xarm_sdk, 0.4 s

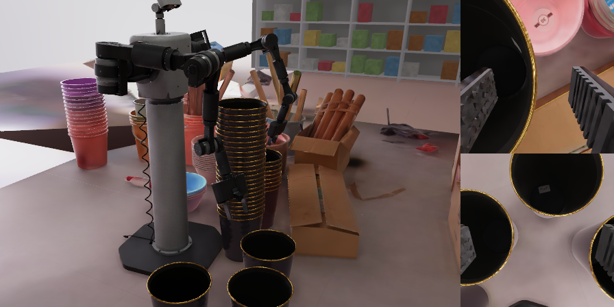R 489 -336 489, 38 -20 -90, -46 -89 0, 80. L 387 566 487, -31 8 -95, 26 97 0, 47. Camera 953 -1671 1252, -33 88 -34, 94 35 0
right.set_servo_cartesian([489.2, -336.2, 489.1, 179.7, -25.2, -27.3])
right.set_gripper_position(847)
left.set_servo_cartesian([386.8, 566.1, 487.4, -179.9, -19.0, 164.8])
left.set_gripper_position(499)

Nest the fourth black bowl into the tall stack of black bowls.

right.set_servo_cartesian([489.3, -336.1, 489.1, 179.8, -25.1, -27.3])
right.set_gripper_position(850)
left.set_servo_cartesian([386.1, 566.9, 487.0, -179.7, -18.9, 164.6])
left.set_gripper_position(483)
